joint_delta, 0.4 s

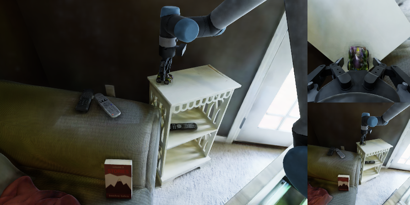R joints -189 -54 94 -129 -90 133, 660 27 32, -1 0 -100, -61 79 0, 85. Camera 71 501 441, 65 -45 -61, -55 -84 4

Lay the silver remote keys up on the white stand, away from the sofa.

R526452465580500526501
